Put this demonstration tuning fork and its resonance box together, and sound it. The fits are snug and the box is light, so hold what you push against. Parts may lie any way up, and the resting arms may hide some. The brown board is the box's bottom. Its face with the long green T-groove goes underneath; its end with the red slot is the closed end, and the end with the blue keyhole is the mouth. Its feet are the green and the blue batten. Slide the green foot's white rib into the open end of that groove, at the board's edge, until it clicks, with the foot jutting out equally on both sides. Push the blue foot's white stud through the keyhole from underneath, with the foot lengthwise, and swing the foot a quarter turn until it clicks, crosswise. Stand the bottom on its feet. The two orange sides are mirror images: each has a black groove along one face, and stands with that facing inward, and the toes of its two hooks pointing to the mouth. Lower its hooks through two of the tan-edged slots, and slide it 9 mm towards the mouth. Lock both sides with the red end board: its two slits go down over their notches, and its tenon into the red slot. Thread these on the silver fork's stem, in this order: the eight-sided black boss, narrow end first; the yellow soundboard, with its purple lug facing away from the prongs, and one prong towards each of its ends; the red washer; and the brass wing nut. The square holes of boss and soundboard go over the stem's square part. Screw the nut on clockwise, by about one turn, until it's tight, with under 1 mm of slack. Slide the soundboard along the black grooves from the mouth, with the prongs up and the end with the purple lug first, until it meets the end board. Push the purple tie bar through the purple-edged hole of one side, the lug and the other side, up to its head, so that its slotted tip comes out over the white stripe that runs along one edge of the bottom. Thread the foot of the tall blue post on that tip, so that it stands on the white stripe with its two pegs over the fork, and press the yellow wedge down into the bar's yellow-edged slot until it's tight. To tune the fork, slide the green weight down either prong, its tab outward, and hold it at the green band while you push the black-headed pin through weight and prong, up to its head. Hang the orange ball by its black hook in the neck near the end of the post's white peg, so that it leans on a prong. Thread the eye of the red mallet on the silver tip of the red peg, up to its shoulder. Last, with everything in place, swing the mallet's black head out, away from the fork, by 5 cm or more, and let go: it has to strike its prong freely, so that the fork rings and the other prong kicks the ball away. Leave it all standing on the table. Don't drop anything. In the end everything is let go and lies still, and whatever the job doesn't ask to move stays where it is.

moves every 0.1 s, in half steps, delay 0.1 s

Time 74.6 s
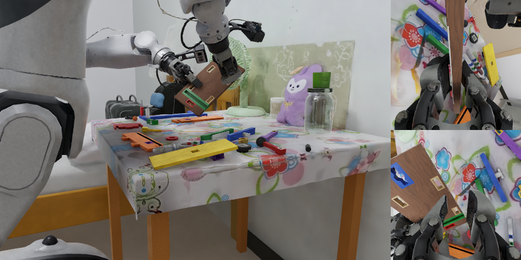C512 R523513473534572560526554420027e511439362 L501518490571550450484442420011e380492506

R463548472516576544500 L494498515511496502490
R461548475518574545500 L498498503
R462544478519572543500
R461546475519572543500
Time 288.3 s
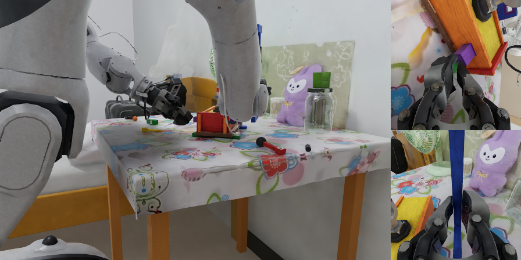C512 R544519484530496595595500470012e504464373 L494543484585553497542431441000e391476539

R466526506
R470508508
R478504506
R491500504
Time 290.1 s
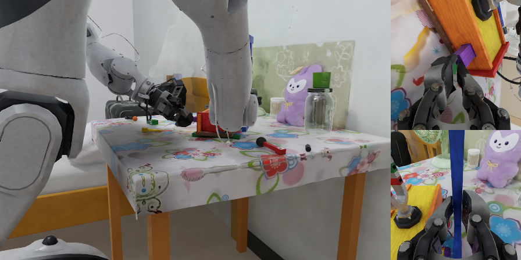C512 R538525484528498596596501472012e503467374 L496544483585553497542431441000e392477537

R493500500
R493500500
R493500500
R493502500
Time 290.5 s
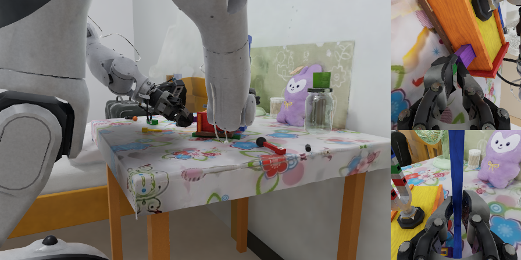C512 R536525484528497596596501472012e503467374 L496544483585553497542431441000e392477537

R494502499
R493502500
R496502500
R496500500
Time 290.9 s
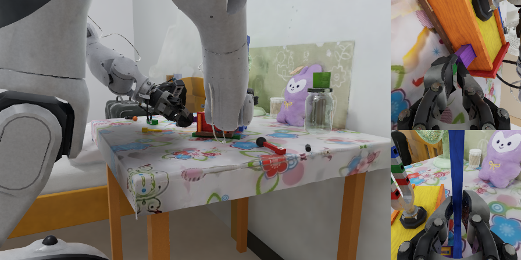C512 R535525485528498596596500472012e503467373 L496544483585553497542431441000e393477537

hold
hold
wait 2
R495500501
R492498502
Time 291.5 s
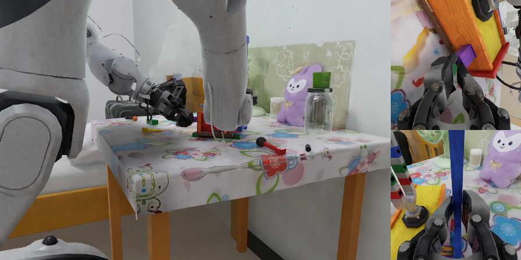C512 R535525485528498596596501472012e503467373 L496544483585553498542431441000e393477537

R485498505
R481498505
R477500508
R477500508
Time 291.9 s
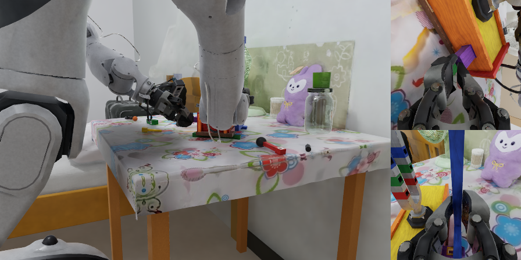C512 R532525485529498596596500471012e502467373 L496544483585553498542431441000e393477537

R482500508
R483502509499498502490
R487502506
R493502505
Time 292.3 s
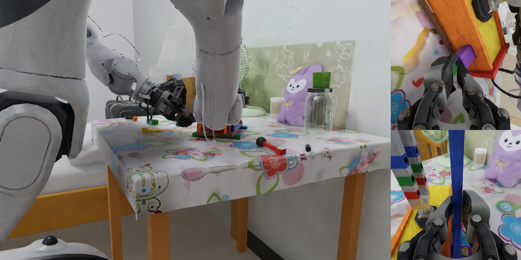C512 R529525486528499596596501472012e502468373 L496544483585553498542431441000e393477537

R495502504
R496502502
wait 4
R499500502497498501514 L486492501499502502500
R499500502497498501511 L473482503
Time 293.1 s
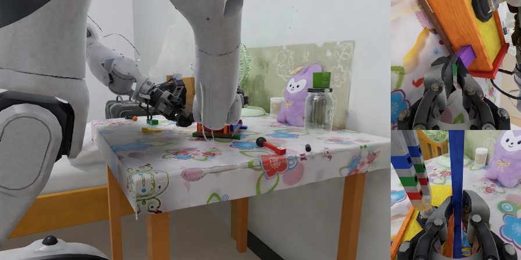C512 R529525487528499596596501472013e502468373 L496543483585553497542431441000e392476538

R500500500500500500508 L462480506502514504500
R505498496 L458482505506524506500
R498494476 L457478514514542508525
R491490456 L456474516520558514525
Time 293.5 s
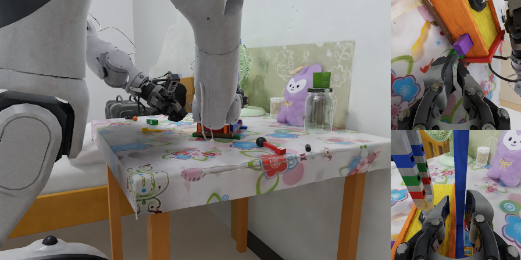C512 R527525487527499596596501473022e502467372 L488539483582556487535433434003e389469545

R497492457 L448478530534562524519
R503494471 L443482534545564530500
R505494487 L437496533554552538500e522448526
R506496494 L437512537561538542500e547478511
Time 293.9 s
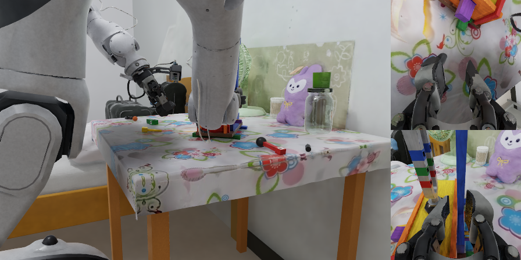C512 R526524480527500596596501473022e502466367 L476537488557578473511460409025e391453556

R506496497 L445520519549520540500
R506496497 L456524516543508534500
R504498498 L470520508527502520500
L486512504515502511500
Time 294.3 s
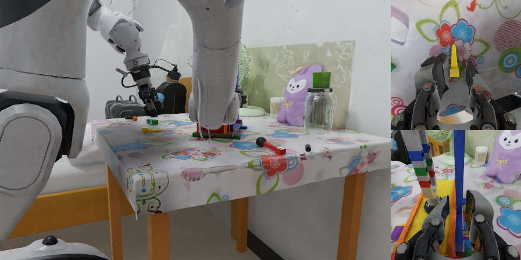C512 R526524480528499596596501472022e503465367 L465542493531595497505495400025e402452556

L493508505508500507500
Le498508496
Le489508498
hold
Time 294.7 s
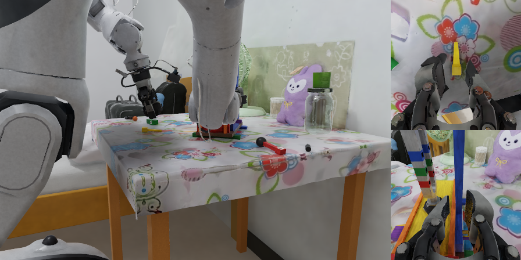C512 R526524480528499596596501472022e503465367 L464543494527596502505501400025e406453554

L498502503
L498502503
L498502503
L498502503
L498502503
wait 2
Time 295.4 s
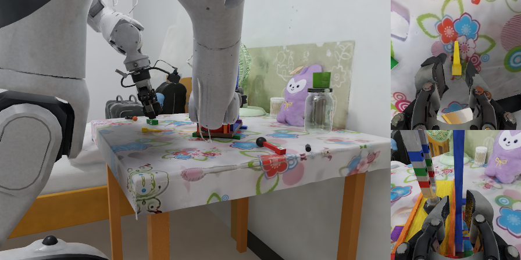C512 R526524480528499596596501472022e503465367 L464543494527596502505501400025e405453554

hold
L504516500
L509532501
L512546500
L514552499
L510538499e495528485
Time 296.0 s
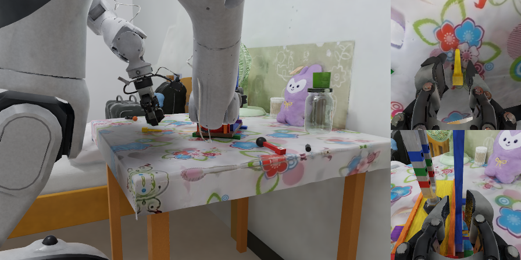C512 R526524480528499596596501472022e503465367 L466550495527596502505501400025e406456552

L504520498e490522490
L500508496498500499475
L499502497498500499475
L501500498500500500487
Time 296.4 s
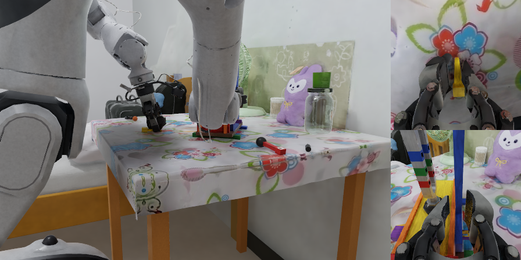C512 R526524480528499596596501472022e503465367 L466554494527596502505501400012e405460550

L501500498500500500491
L501500498500500500492
L500498500500500500491
hold
R491492495496496495512 L501486498
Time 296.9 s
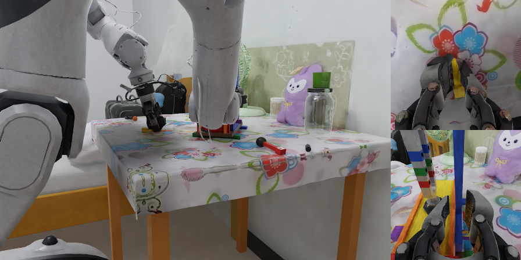C512 R526524480528499596596501472022e503465367 L466554494527596502505501400010e405460550

R484484488492490491512 L501472498
R467464474481480477508 L507454495493496500492
R453446461472472468500 L513442494487492502492
R439422446464464458500 L530446488472480505492
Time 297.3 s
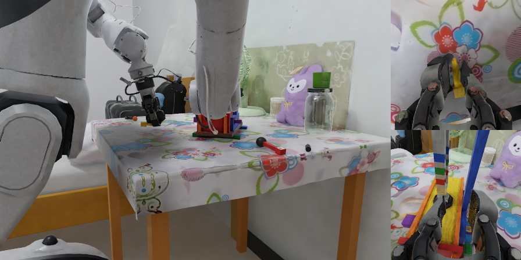C512 R520520477517507598598487484033e505457360 L466548494525597499507497400009e404458552

R429408436460458449500 L542456480458470508492e467514497
R435406437464460451500 L553458480444456514492e465528489
R444412445468466456500 L556456475433450519492
R460436470477476468500 L566452478432448518492
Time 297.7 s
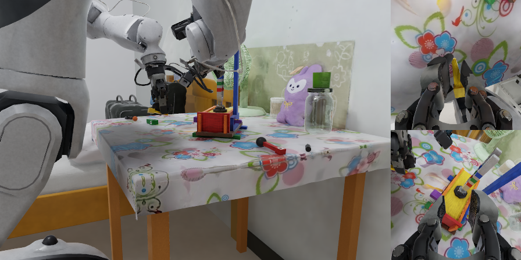C512 R504505465494534594587456522034e505435345 L474538488520594471532466412009e399460551

R473456491487484479500 L568450475430448517492
R484488512493490489500 L564452473430446517492
R494504527 L564454473432446518492
R495508520 L563454472429448519492
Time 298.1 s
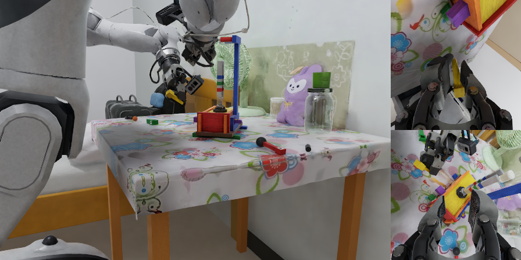C512 R498498464489543589578447535034e503427340 L488527482527572436565437456009e396468546

R494506506 L563452472429450519492
L556458475436454519492
L549462475442458517492
L536472482456470512492
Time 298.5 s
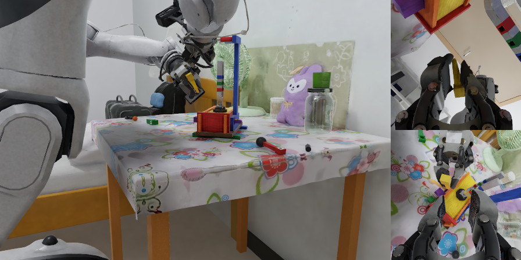C512 R498499465489544589577447535034e504427342 L500518477545541421579440513009e394478536

L524482486470480508492
L513490494485490503492
L502496497495496501492
hold
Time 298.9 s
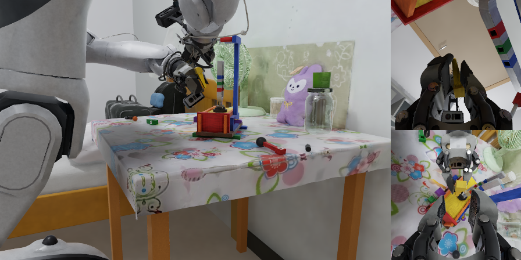C512 R498499465489544589577448535034e504427343 L504515475553529421578448533009e392483529

L499496497
L500498496
L502498497
hold
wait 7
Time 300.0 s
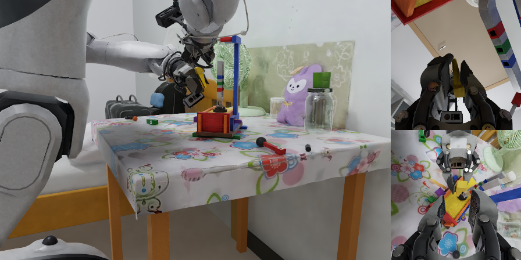C512 R498499465489544589577448535034e504428343 L504514475554529421578448534009e392483529

R502504517502500508500
R503508532505498515500
R499514541504496514500
R496518544503496511500
R493512533503496506500
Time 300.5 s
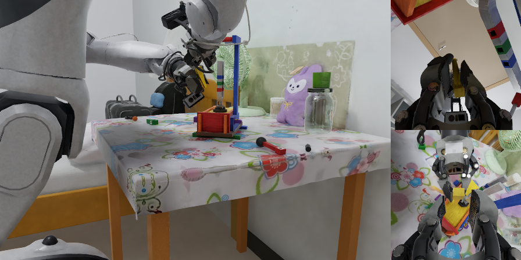C512 R499501471485541590582454535034e508429349 L504514475554529421578448534009e392483529

R494508518
R499502506500500500474
R499498502500500500474
R500498500500500500484
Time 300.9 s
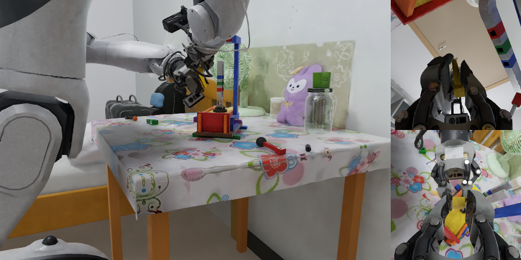C512 R498503475483540590582455535024e510431353 L504514475554529421578448534009e392483529

R497498501500500500491
R497498501500500500491
R498498499500500500491
hold
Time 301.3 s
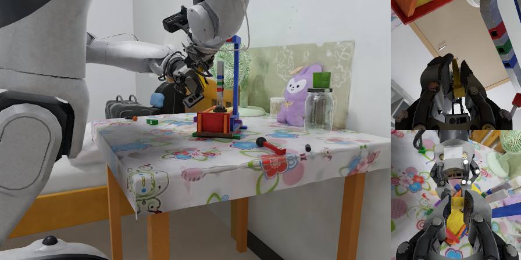C512 R498502475483540590582455535017e510431353 L504515475554529421578448534009e392483529

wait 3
L500500500500500500514
L500500500500500500511
L499500502500500500508
L498500503e502490517
L486494520e490480529
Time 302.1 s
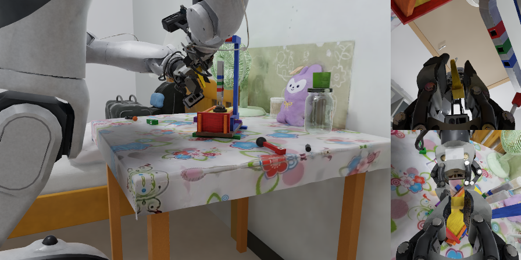C512 R497502475483540590582455535017e510431353 L504514475554528421578448535019e392483530

L473492535
R509504501501504503490 L476492530
R516508500501508505490 L483496518
R539522497500524516490 L490500506
